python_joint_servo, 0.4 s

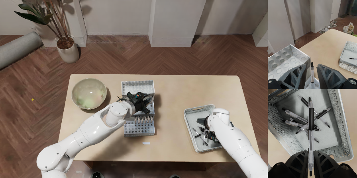R joints 18 -30 -34 -84 -40 -44 44, 525 -385 156, 31 -13 -94, 17 98 -8, 8. L joints 19 -58 -18 -88 -77 35 10, 606 -41 281, 64 -59 -48, -69 -73 -3, 16. Camera 68 8 1300, 50 2 -87, 6 -100 0
right.servo_j([0.317, -0.526, -0.589, -1.473, -0.690, -0.768, 0.768])
right.gripper.move(0.008)
left.servo_j([0.336, -1.010, -0.321, -1.532, -1.336, 0.604, 0.178])
left.gripper.move(0.016)

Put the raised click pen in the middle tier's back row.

right.servo_j([0.323, -0.488, -0.580, -1.508, -0.761, -0.768, 0.700])
right.gripper.move(0.000)
left.servo_j([0.337, -1.021, -0.328, -1.549, -1.359, 0.620, 0.204])
left.gripper.move(0.024)
